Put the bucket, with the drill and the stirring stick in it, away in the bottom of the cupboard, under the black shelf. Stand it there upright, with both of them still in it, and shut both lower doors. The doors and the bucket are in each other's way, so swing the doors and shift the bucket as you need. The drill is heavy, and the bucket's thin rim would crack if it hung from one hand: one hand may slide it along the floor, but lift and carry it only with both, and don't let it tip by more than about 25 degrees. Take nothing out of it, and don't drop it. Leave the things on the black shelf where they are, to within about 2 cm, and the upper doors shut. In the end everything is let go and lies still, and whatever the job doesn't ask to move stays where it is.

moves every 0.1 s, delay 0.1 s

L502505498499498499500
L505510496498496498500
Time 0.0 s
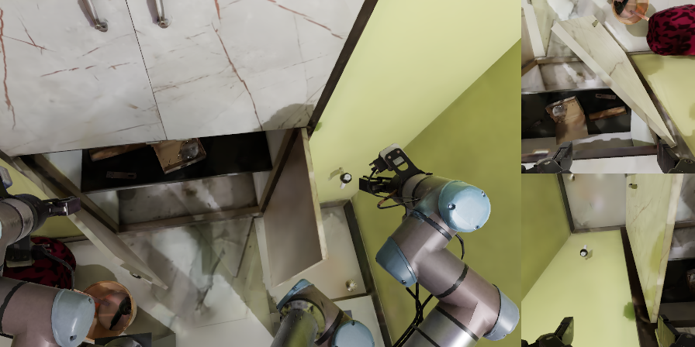C568 R588703329499587549400503493087 L399711310492589544401497488087

L507516494497494497500
L508519492497493497500
L509521491496492496493
L509521491496491496493
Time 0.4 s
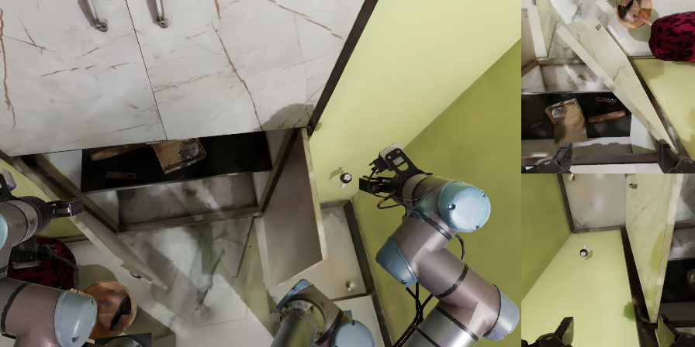C568 R588703329499587549400503493087 L400714309492590542401499484087

L510522491496491496493
L510522491496491496490
L510522491496491496500
L510522491496491496500
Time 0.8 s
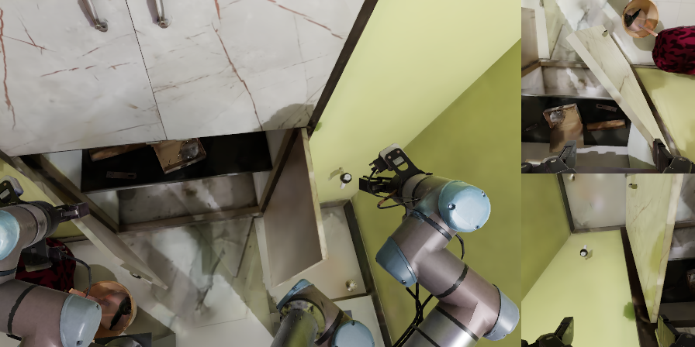C568 R588703329499587549400503493087 L402718307492592539403501478080

L509520491496492497500
L509520491496492497500
L509520491496492497500
L509521491496492496500
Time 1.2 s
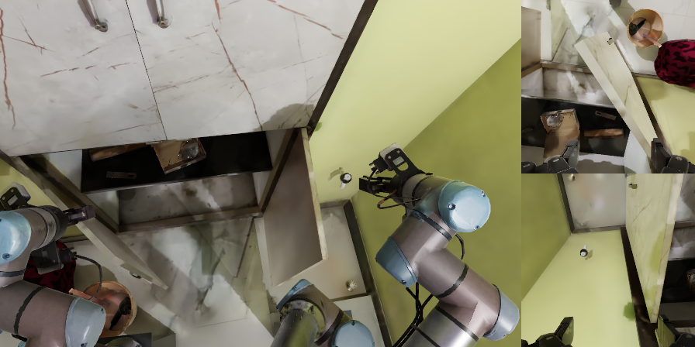C568 R588703329499587549400503493087 L405724305493593535405504470077

L509521491496492496500
L510522491496492496500
L510522491496491496500
L509520492496492497500
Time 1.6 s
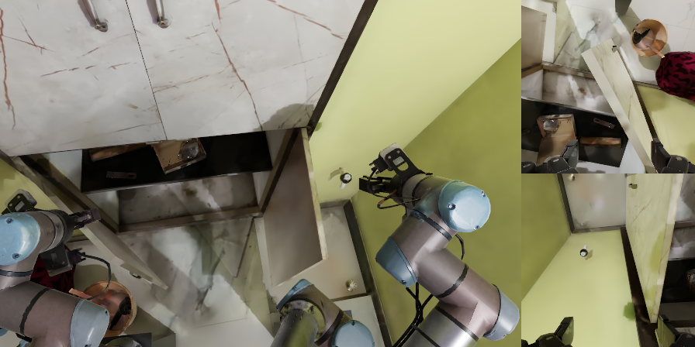C568 R588703329499587549400503493087 L407729303493595531407506463077

L508520492497492497494
L508520492497493497494
L508521492497493497494
L509522492497493496490
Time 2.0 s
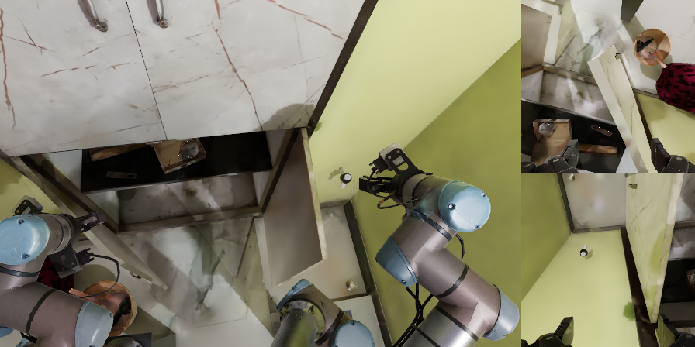C568 R588703329499587549400503493087 L409734301494596528410507457074

L509522492497493496500
L509523492496493496500
L509523492496492496500
L507519494497494497500
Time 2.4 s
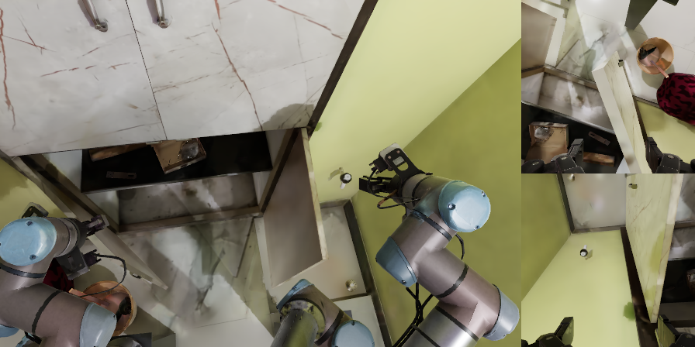C568 R588703329499587549400503493087 L411739299495597525413508452067

L506520496498495498500
L504521497499497499500
L503522498499498499500
L503523498
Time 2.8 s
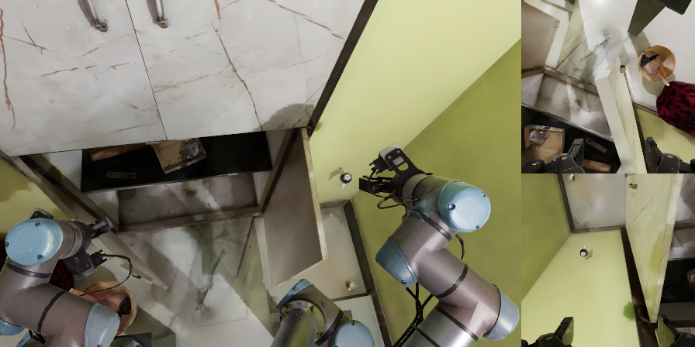C568 R588703329499587549400503493087 L412744298496597523415509447067

L502524498499498499500
L502525498
L502525498
L502525498
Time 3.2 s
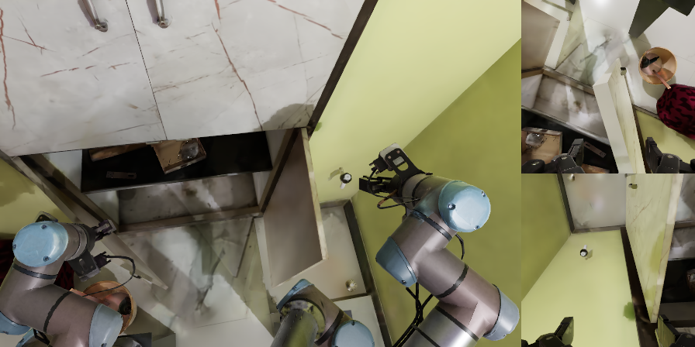C568 R588703329499587549400503493087 L413749298496597522416509446067

L502520499
L503514501500500499486
L505509503500502499486
L506505505500501499486
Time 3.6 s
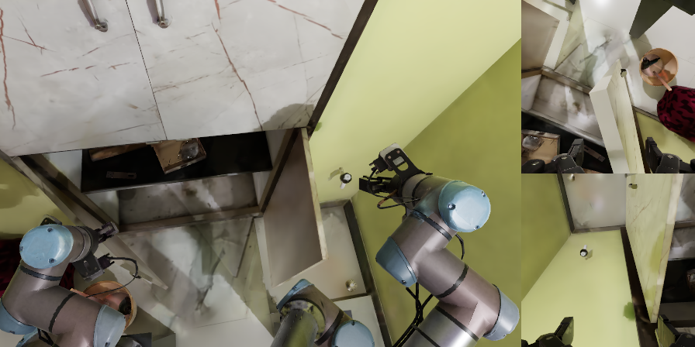C568 R588703329499587549400503493087 L413754297496597522417509446067

L507503507500500500490
L507502507
L507501508501498500500
L507500509501497500500
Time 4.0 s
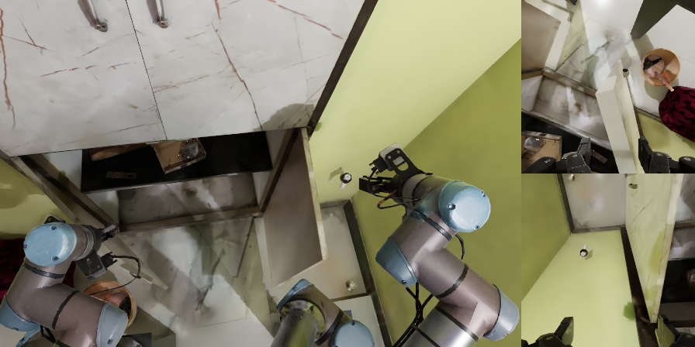C568 R588703329499587549400503493087 L415755299497597522416510446053

L507500510501496500500
L509499513501495500500
L512499516502494500500
L512499517502494500500
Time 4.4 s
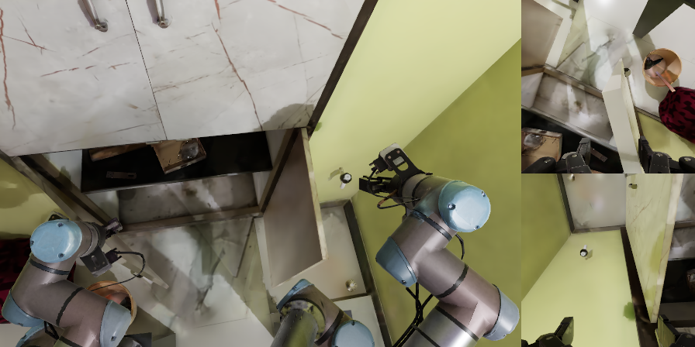C568 R588703329499587549400503493087 L416756301496597522418510443053

L513499519502494499500
L513499520502494499500
L513499521502493499500
L513499522502493500500
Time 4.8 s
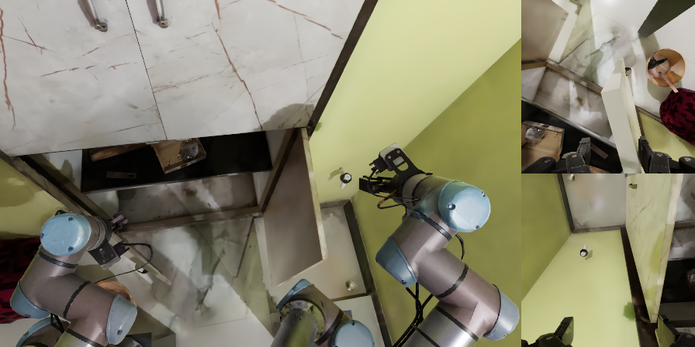C568 R588703329499587549400503493087 L419756305495597523421511439053

L513498522502492500500
L513498523502492500500
L513498521502493500500
L512498522503493500500
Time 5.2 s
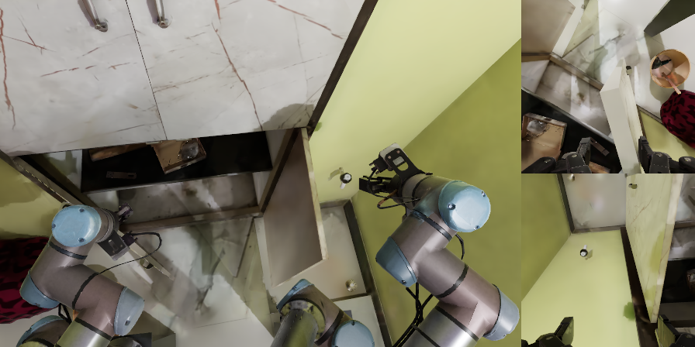C568 R588703329499587549400503493087 L422756310494597524425512435053

L512498522503493500500
L511498523503493500500
L511498524503493500500
L511498524502493500500
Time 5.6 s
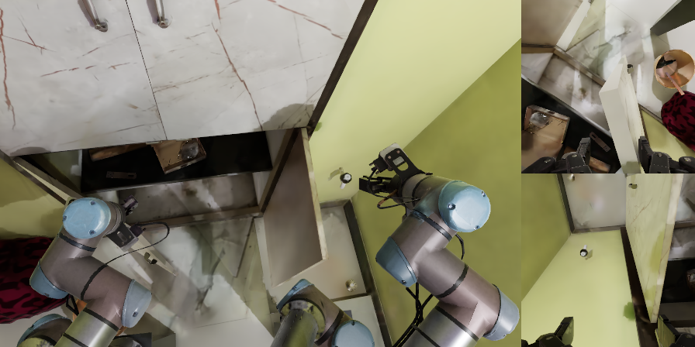C568 R588703329499587549400503493087 L425756315492596526429513431053

L511498525502492500500
L510499523502493500500
L509499524502493500500
L509499524502493500500
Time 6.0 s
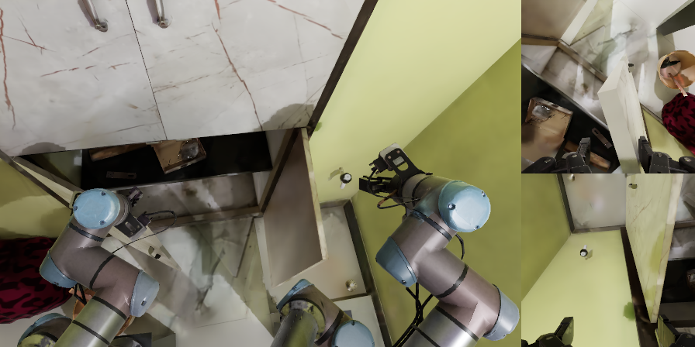C568 R588703329499587549400503493087 L427756320491596526434514426053

L508499524502493500500
L508499525503492500500
L508498525503492500500
L508498525503492500500
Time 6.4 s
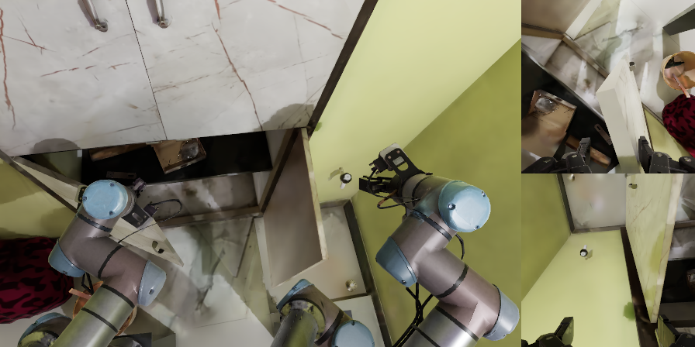C568 R588703329499587549400503493087 L429756325489596527438515423053

L508498523502493500500
L507498524502493500500
L506499524502493500500
L506499525502493500500
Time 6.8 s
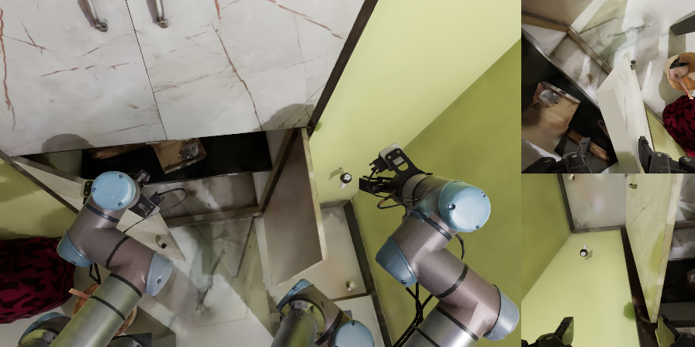C568 R588703329499587549400503493087 L430756331487595528443516419053

L505499526502492500500
L505499526502492500500
L505499526502492500500
L504499524502493500500
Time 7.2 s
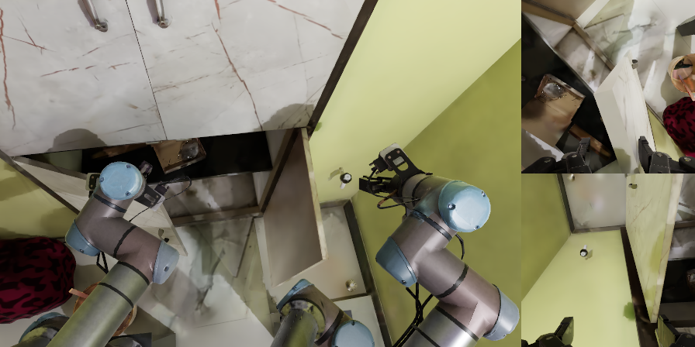C568 R588703329499587549400503493087 L432755337485595528448517416053

L503499524502493500500
L503499524502493501500
L502493516502494501500
L500488508502496500500
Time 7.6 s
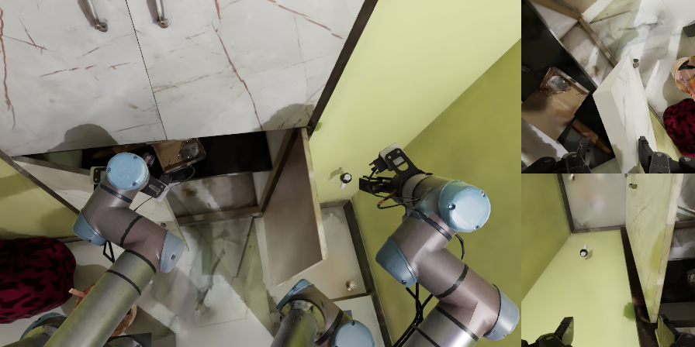C568 R588703329499587549400503493087 L433755342483594529453518414053

L499472500
L499458495
L498447482501499500516
L497442471500500500516
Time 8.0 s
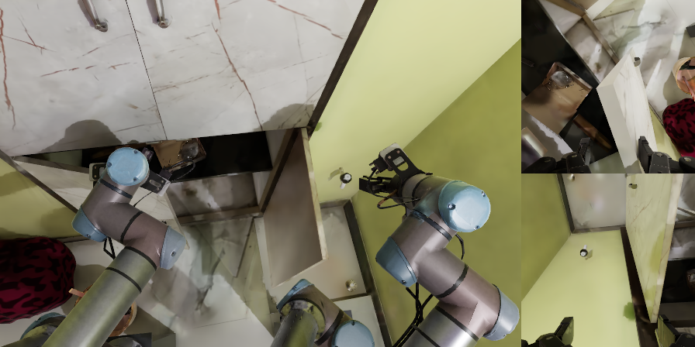C568 R588703329499587549400503493087 L432750343482594529455519412053

L496440459500500500516
L494441450500500500516
L495455459
L496470471
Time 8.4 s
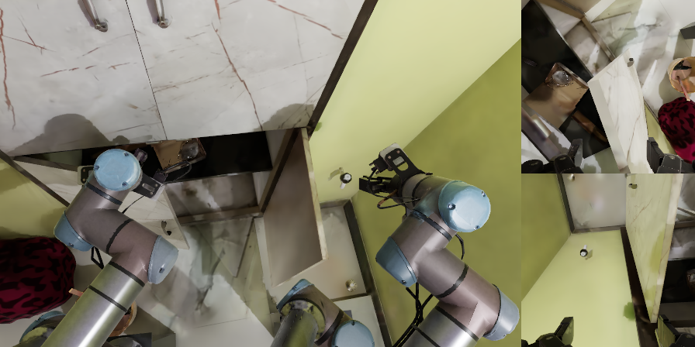C568 R588703329499587549400503493087 L432737334482594529456519412069

L498483483
L499491492
L500495496
L500497499
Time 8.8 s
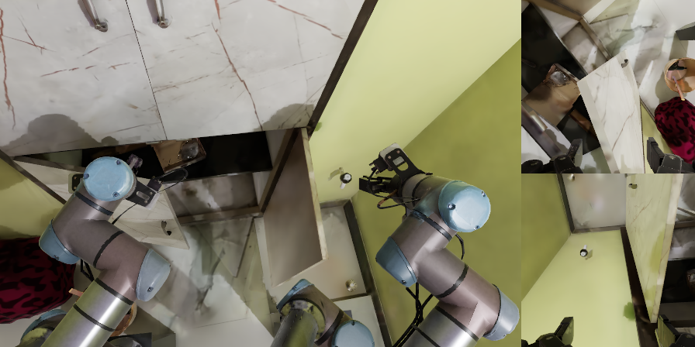C568 R588703329499587549400503493087 L431731329482594529456519412069

L501498500
hold
hold
hold
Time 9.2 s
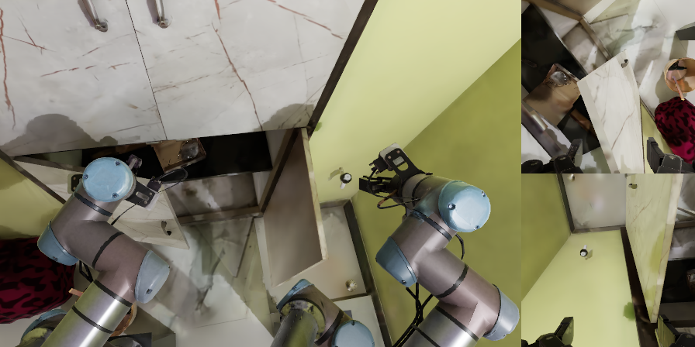C568 R588703329499587549400503493087 L431731328482594529456519412069

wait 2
L497504500499500500500
L488512497496500500500
L475526493491500500500
L459542487485500499500
L443558478480500497500
L430571468475500494500
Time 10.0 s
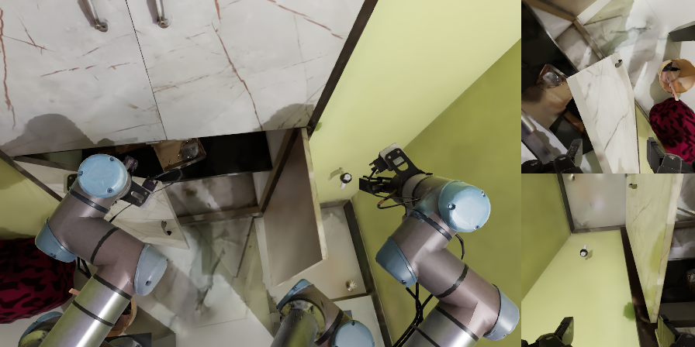C568 R588703329499587549400503493087 L426735327482596523456514411069

L421582456472499490500
L416588444471499485500
L435569453477498486500
L437570443478498481500
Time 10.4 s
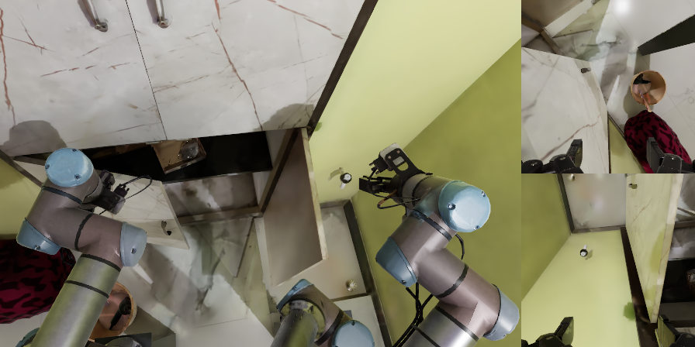C568 R588703329499587549400503493087 L408754319489599502456497410069

L441570435480496477500
L442574423482495471500
L446574415485493466500
L455570411490491463500
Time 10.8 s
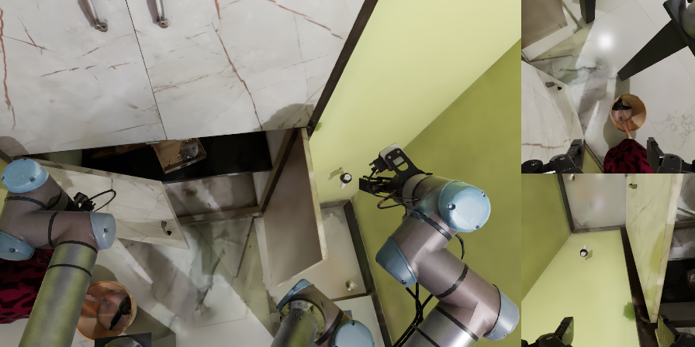C568 R588703329499587549400503493087 L393771304507599484457489410069

L465562413495489462500
L476553419500488463500
L484544429504487467500
L491535440507487471500
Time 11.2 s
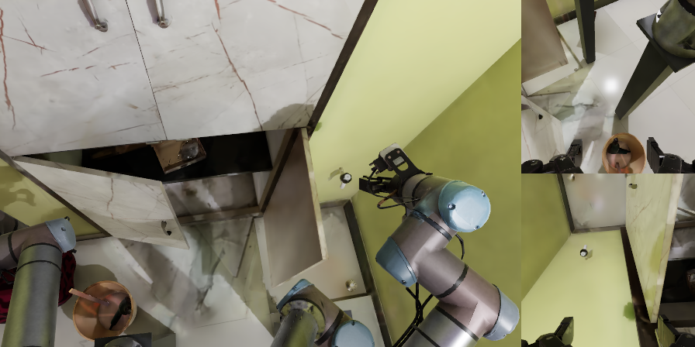C568 R588703329499587549400503493087 L384786284537591480462495408069

L495526453508489477500
L498518466507491483500
L500511478505494489500
L501507487503496494500
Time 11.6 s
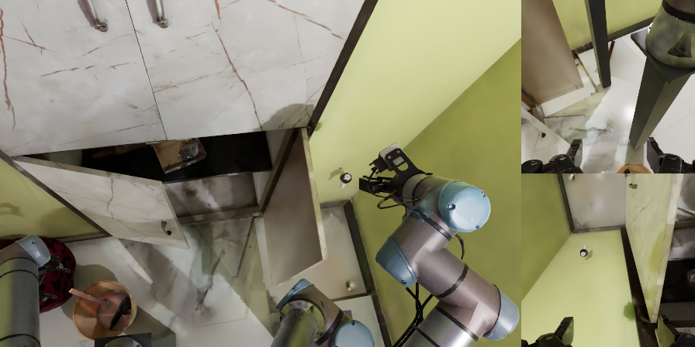C568 R588703329499587549400503493087 L382793272557582489471508405069

L501504493501498497500
L501502496
L501501497
L501501498
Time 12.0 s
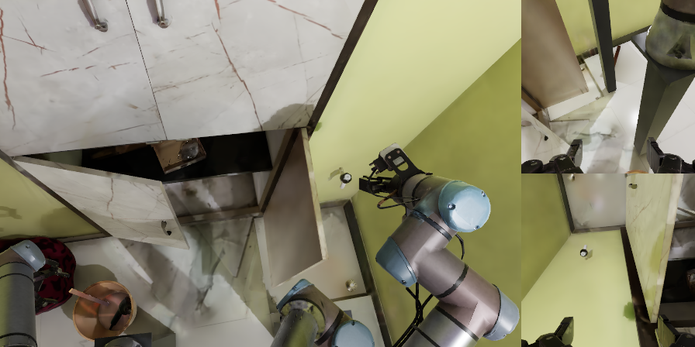C568 R588703329499587549400503493087 L382794269560580492473510404069

hold
hold
hold
hold
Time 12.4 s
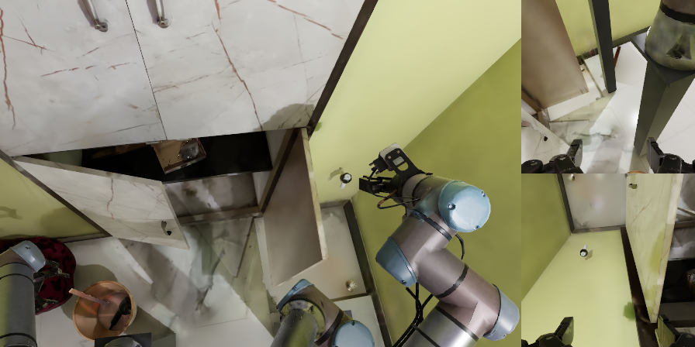C568 R588703329499587549400503493087 L382794269560580492474510404069

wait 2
L498501502
L495505507
L489512514500501502500
L482521524500502504500
L475532534499503506500
L470545544499504507500
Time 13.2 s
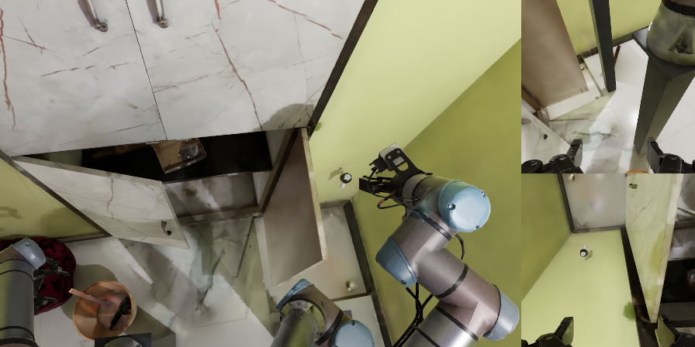C568 R588703329499587549400503493087 L380797271559580491473510404069

L465558553498505509500
L462572561498506510500
L461586567498506511500
L462600571498506512500
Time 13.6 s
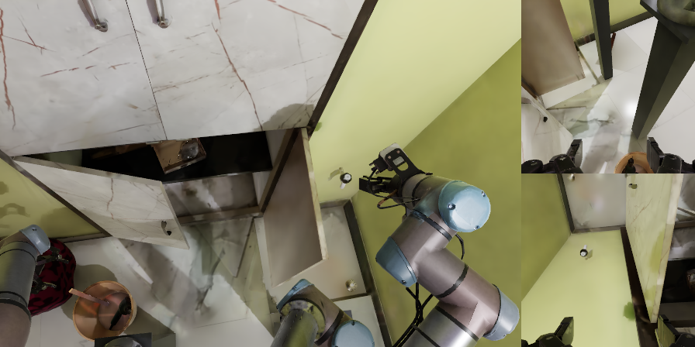C568 R588703329499587549400503493087 L372810283554584488469506405069

L471581556499505510500
L474592557499505511500
L477604557499505512500
L479624559499506513500
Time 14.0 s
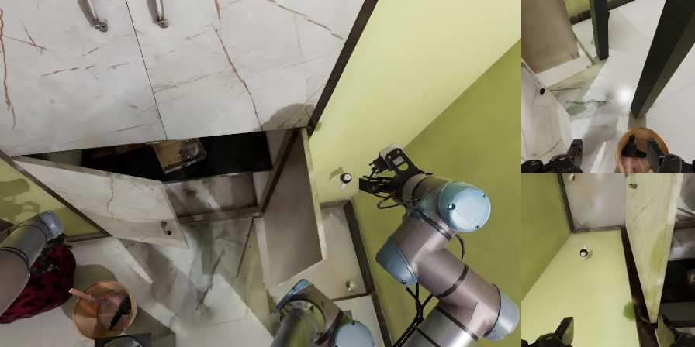C568 R588703329499587549400503493087 L364831297545588484464502407069

L484602547500505511500
L488615544500505512500
L493627540501505513500
L496602530501504510500
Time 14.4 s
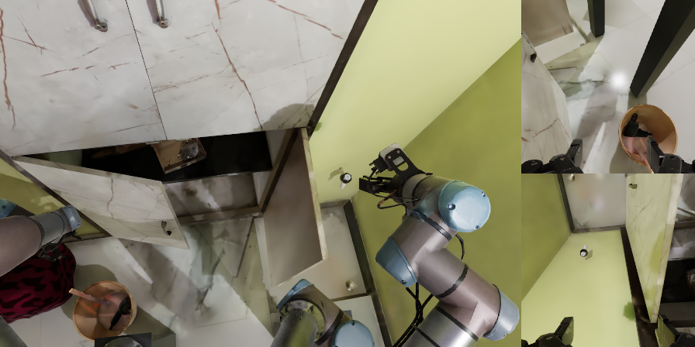C568 R588703329499587549400503493087 L360858310536592482460497408069

L500618527501504511500
L505629520501504512500
L505605514501503510500
L509618507502504512500
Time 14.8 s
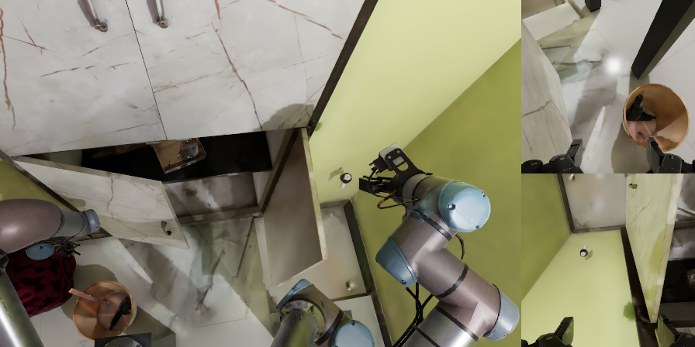C568 R588703329499587549400503493087 L360886316527595481458494410069

L513626498502504512500
L512601496502503510500
L515610488503503511500
L518614479503503511500
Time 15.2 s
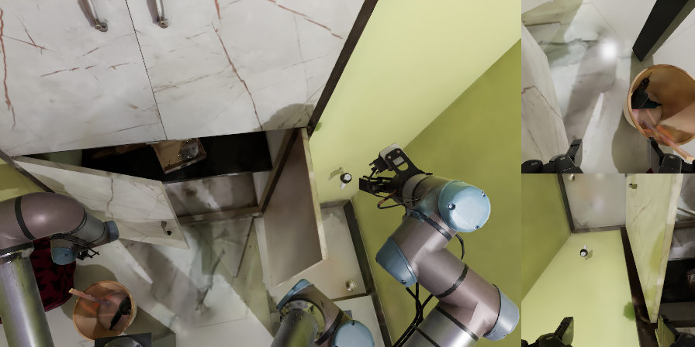C568 R588703329499587549400503493087 L362914317517597482456491411069

L520621468504503512500
L517596472503502510500
L517594464503502510500
L517588458503502510500
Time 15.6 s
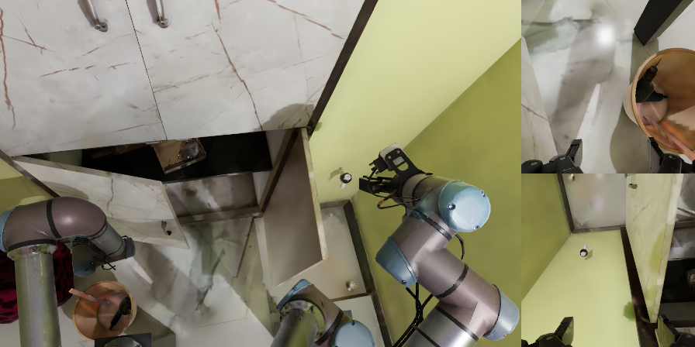C568 R588703329499587549400503493087 L366941311508598484454489412069

L518587452504502510500
L517583448504502509500
L515574448504502508500
L513561452504502507500
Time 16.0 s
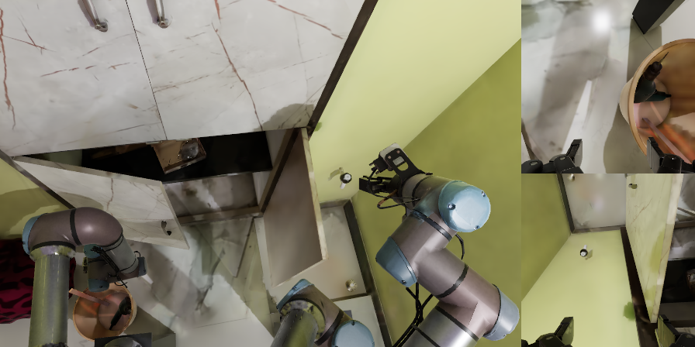C568 R588703329499587549400503493087 L371961300500599486454488412069

L510548459503502506500
L507533470503501504500
L504521481502501503500
L502512490
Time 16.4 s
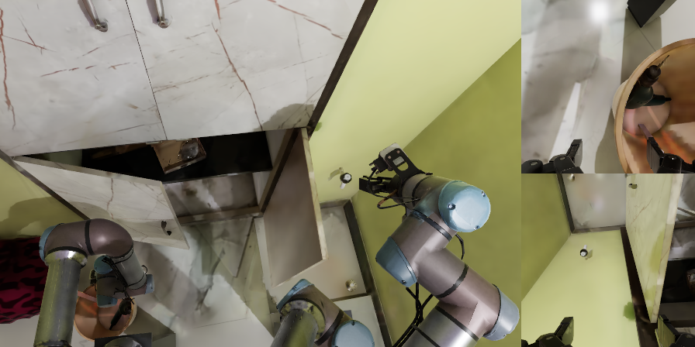C568 R588703329499587549400503493087 L373973290495599488453488412069

L501506496
L500503499
hold
hold
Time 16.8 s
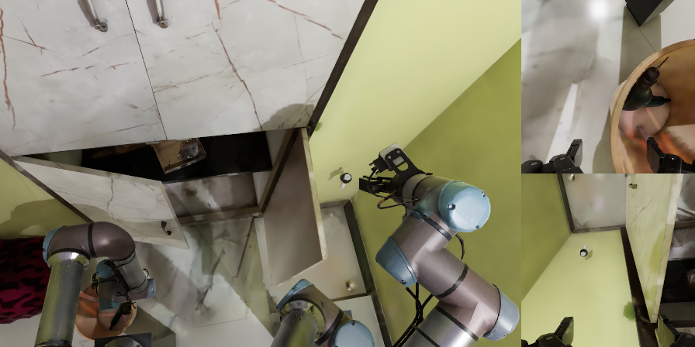C568 R588703329499587549400503493087 L374976287494599489453488413069

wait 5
L500505500
L499509499
L499513499
L498516497
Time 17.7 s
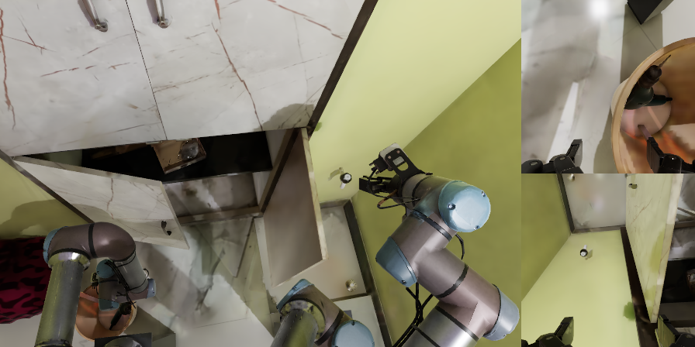C568 R588703329499587549400503493087 L374977288494599490453488413069

L498516497
L498515497
L498513497
L498512497500500500486
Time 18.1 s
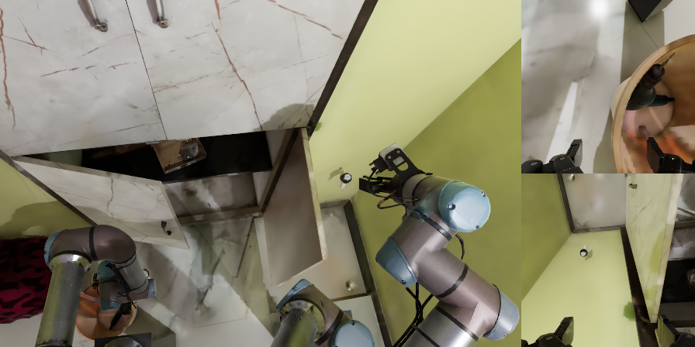C568 R588703329499587549400503493087 L373981288494599490453488413069

L498511498500500500486
L498510498500500500486
L499510498
L499509498
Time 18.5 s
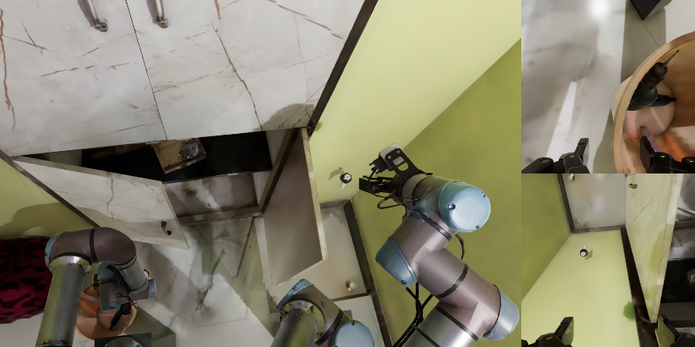C568 R588703329499587549400503493087 L373983287494599490453488413056

L499508498
L499508498
L499507498
L499506498
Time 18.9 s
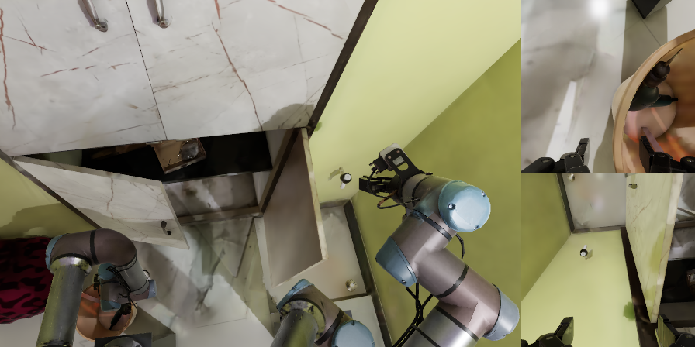C568 R588703329499587549400503493087 L373985287494599490453488413055

L499506498
L499505498
L499505498
L499505498
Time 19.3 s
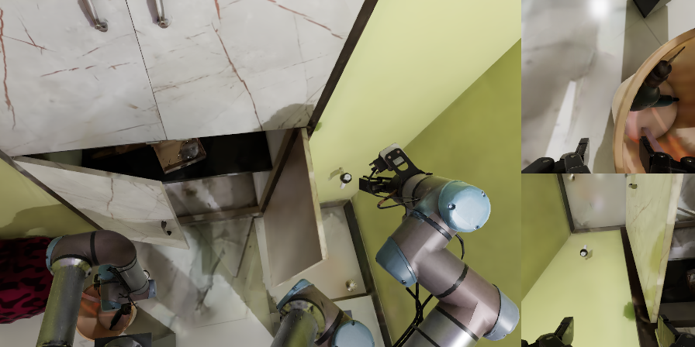C568 R588703329499587549400503493087 L372986287494599490453488413055

L499505498
L499505498
L499505498
L499504498
